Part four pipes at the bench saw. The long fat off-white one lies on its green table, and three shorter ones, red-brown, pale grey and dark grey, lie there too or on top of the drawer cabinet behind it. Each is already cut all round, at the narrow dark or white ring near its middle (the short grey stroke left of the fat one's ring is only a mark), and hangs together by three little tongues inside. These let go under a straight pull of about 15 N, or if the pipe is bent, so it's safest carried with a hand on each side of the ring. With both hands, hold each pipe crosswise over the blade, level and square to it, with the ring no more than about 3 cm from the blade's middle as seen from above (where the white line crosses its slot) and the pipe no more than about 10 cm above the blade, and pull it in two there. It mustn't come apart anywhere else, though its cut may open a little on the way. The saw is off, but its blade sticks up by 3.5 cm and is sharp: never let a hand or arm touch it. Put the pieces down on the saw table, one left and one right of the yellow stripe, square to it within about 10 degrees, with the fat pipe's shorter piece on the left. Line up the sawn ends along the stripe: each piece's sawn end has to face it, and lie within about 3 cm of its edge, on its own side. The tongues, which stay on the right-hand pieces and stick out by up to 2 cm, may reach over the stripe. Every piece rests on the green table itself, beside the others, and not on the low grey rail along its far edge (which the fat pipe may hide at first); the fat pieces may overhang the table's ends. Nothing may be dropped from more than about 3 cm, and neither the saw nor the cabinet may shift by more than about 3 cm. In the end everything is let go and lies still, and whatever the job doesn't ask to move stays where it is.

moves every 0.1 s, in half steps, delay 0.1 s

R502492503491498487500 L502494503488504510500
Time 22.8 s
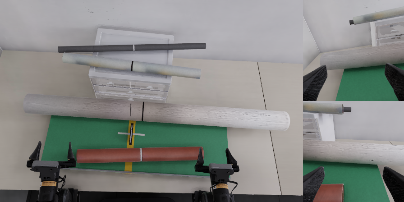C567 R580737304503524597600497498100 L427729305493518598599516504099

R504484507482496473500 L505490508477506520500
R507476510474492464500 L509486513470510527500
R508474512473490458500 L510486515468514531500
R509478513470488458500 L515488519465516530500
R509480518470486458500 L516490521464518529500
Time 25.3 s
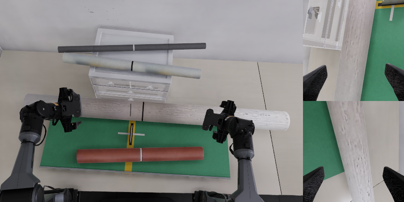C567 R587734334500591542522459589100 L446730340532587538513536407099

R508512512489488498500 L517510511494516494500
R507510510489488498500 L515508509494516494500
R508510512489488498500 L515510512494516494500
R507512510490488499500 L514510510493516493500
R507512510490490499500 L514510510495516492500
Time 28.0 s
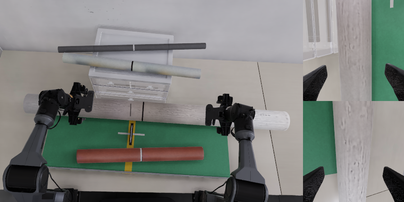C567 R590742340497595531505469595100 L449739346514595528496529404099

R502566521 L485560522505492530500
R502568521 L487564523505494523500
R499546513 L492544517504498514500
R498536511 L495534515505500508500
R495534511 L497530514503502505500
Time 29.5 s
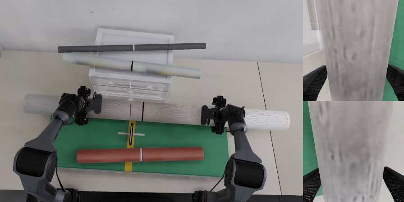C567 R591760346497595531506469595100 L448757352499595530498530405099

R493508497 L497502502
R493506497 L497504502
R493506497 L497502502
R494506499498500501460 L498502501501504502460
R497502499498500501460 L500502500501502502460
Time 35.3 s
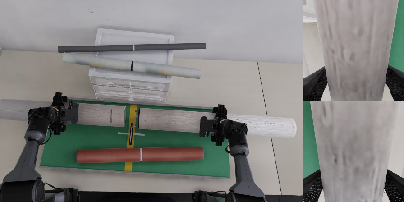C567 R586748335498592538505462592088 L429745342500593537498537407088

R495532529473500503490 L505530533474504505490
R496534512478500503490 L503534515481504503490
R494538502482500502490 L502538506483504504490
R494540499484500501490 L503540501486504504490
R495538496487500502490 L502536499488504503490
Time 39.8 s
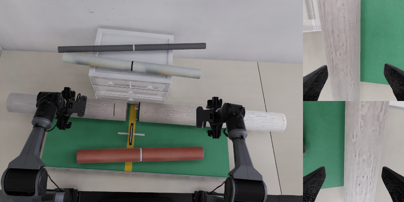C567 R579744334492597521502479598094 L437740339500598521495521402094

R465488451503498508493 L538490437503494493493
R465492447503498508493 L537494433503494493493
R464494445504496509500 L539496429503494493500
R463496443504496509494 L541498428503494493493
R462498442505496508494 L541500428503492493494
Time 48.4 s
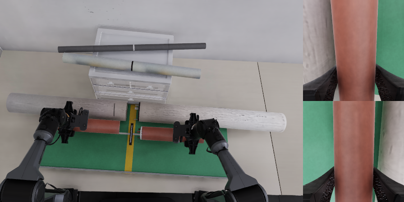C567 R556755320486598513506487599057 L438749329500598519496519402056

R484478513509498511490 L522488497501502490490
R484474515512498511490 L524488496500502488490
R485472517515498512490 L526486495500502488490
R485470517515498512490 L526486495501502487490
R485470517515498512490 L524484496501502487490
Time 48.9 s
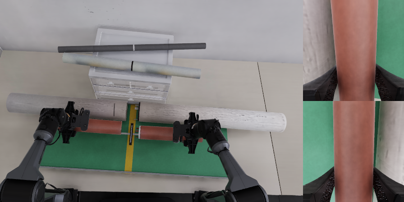C567 R554753321480597516505484599057 L440749329505598519495519402056

R485474514511500510490 L522484497501502490490
R490478511509500506490 L517486496500500493490
R494480509508500504490 L512486497
R496482508508500504490 L511486498
R496482508508500504490 L511486498
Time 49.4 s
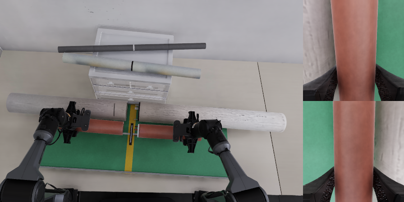C567 R553752322477596518505483598057 L442749329507598519494520402056

R496482508508500502490 L511486498
R497486507506500501490 L509486499
R496490505 L506488501
R498494504 L504492502
R498494504 L501498502
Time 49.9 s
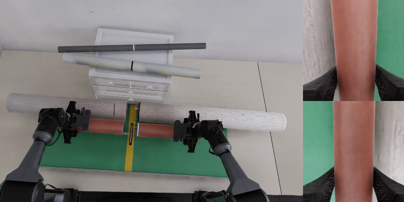C567 R552750323476595520506481598057 L443747329509598520495520402056

R498496504
hold
hold
hold
hold
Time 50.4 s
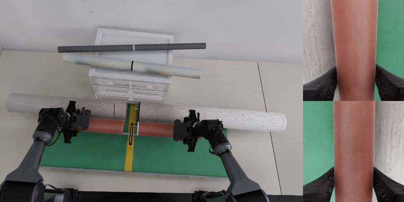C567 R552750323476595521506480598057 L443747329509598520495520402056

R502526492504500499490 L500524493506500498490
R502544489511500498490 L500544488511500498490
R502556484512500500490 L498554487512500500490
R502540489507500500490 L497536495510502501490
R501532494 L498528504508502502490
R499530498 L500526507506502501490
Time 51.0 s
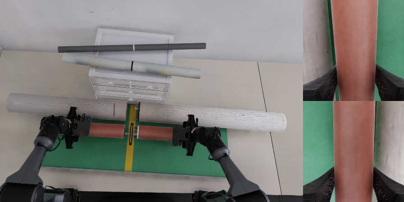C567 R552757322476593527505474596057 L443755326510597524496524403056

R501534497 L499530506
R501536497500502500490 L499532503
R501534494 L500532500
R501532494 L500530500
R501532494 L500528500
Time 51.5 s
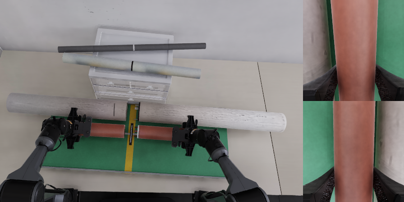C567 R553761323476592530506471596057 L443759327510596526496526404056

R501532494 L501528502
R502528492 L500524500
R502522492 L500518500
R502518492 L499514498
R502516492 L499512498
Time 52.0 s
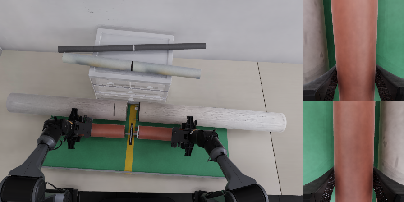C567 R552763324476592530506471595057 L443761328510596526496527404056

R501514490 L499512498
R502514489 L499512496
R502512492 L501508497
R501508494497500499514 L499504498501502502514
R502504499499500498513 L500502500503500501514
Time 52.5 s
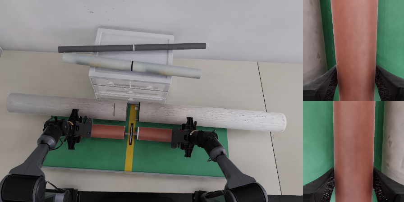C567 R553765322476593528507473596058 L443762328510596526495526404057

R502502499500500500510 L500502500502500499511
hold
hold
hold
hold
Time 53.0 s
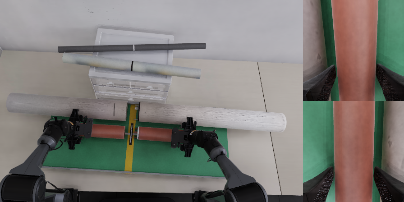C567 R552765323476593529507472596068 L443762328510596526495527404068

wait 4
R499470491 L501470490
R499442484 L501440483
R498406482 L501410483
R498386487502500499500 L498392489501500502500
R494384523509502499500 L499394527507502503500
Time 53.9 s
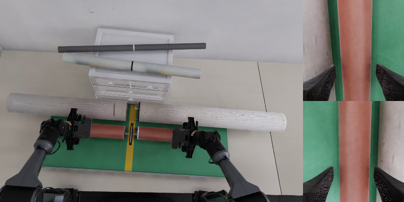C567 R552754320476593528506473596068 L444750326512595527495528404068

R493390555513502498500 L499402560512502504500
R489400586521504498500 L499412594517502503500
R491412599519504497500 L498424606517500503500
R490422602519506497500 L499432611517500503500
R492422604519504497500 L498432609518500502500
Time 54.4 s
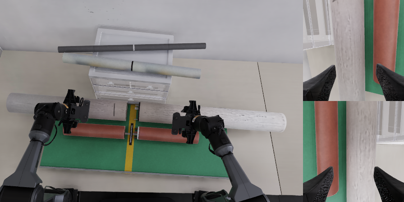C567 R550734336477589539507462592068 L445732343512592538493539408068

R490418602521504498500 L498430609518500502496
R492416601521504498500 L498428609518502502500
R492414601521504498500 L497426608518502502500
R494414600519506497500 L497426608518502502500
R497414600519506497500 L497426608517500501500
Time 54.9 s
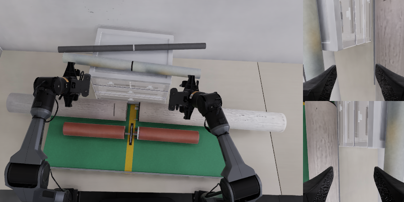C567 R546720356478584550507450586068 L446718365513586549492551414065

R495414599519506497500 L495426606517500501500
R500440565513506498500 L495452568513500501500
R504468531507504500500 L494478530
R507486507 L494496509
R507488503 L493498504
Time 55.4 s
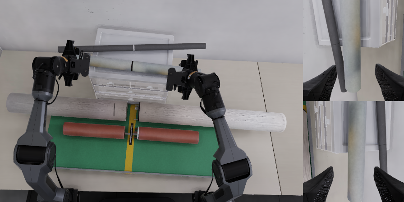C567 R545709371479579558507442581068 L447708380514581557492559419065

R507488503 L493498504
R508488502 L495498503
R507490503 L497498502
R506492501
R503494501
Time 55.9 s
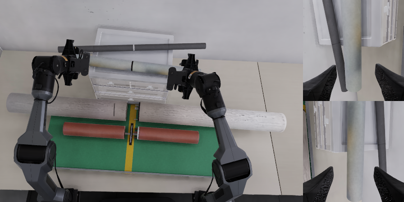C567 R545708371480579558508442581068 L446707380513581557492559419065

hold
hold
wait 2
R504520517 L501516516
R505538530 L503526529501498502500
R506548539 L505532537
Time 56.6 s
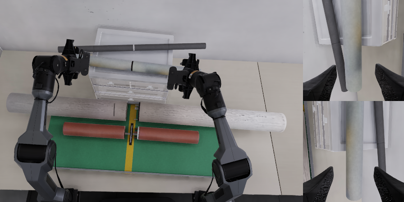C567 R546709373481578559509441580068 L446710382513581557491558419065

R504546531 L505522530
R498542526 L506518527
R495536522 L506514524
R494534520 L508516523
R495532518 L507514522
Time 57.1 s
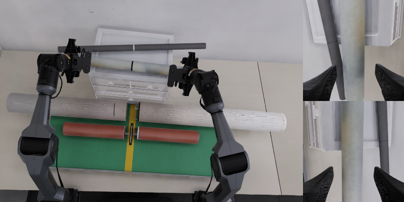C567 R547716378481578559509441580068 L445716387511582556492557418065

R495530515 L508512519
R494528513 L508510516
R496526512 L507508514
R496526512 L507508514
R495524511 L507508514
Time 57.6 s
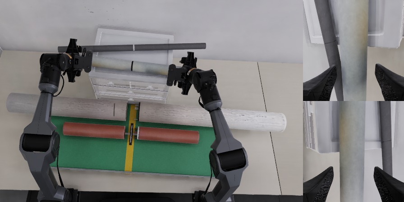C567 R547719381481578559509441580068 L445719389511582557493557418065

R496520508 L508504509
R496516505 L507498507
R495514503 L508494504
R494512502 L508494504
R496512501 L508496504
R496512501 L508494504
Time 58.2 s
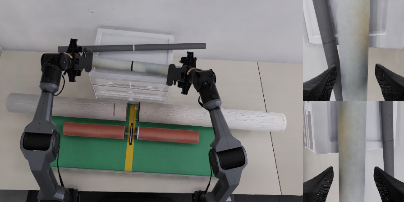C567 R547720382481578559509441580068 L445720390511582557492558419065

R496510501 L507496503
R498506501 L507498503
R498504501500500500460 L507498500500500500460
R500502500500502500460 L506500498500500500460
R500500500500502500460 L504500499500500500460
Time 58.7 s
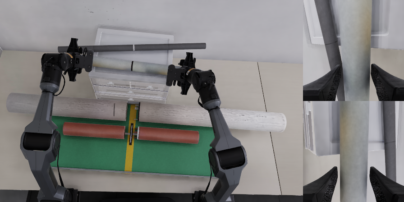C567 R547722382480578559508441581043 L446719391511581558492559419042

R500500500500502500460 L502500499500500500460
R499500498500502500460 L502500499500500500460
R499500498500502500460 L500500500500500500460
hold
hold
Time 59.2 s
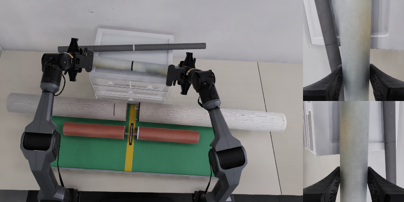C567 R547722382481578559508441581043 L446719391511581558492559419042

hold
hold
R500480486 L501480483497498499490
R499462472496500501490 L501462468
R499458448492498503490 L499460441491498501490
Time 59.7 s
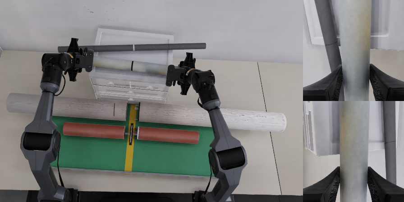C567 R547722380481579558509443582043 L446719390511582556492557418042

R499454429492498503490 L501458421491498501490
R500458431494496502490 L499460422493498500490
R498474427492496503490 L499476419493498500490
R497488423491496501490 L499492415490498499490
R498496420489496502490 L498500410488498500490
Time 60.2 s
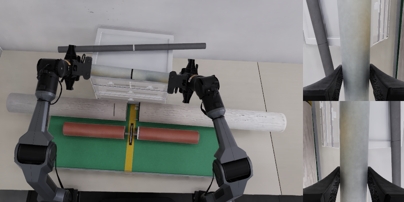C567 R547717366480583552508449586043 L446715374510586550492551414042

R496508421489496502490 L499510412488498500490
R497518423489496502490 L501520413488496500490
R497524426488496503490 L500528416487496502490
R497530433489496502490 L500534423488498500490
R496534436491496504490 L499538429490498499490
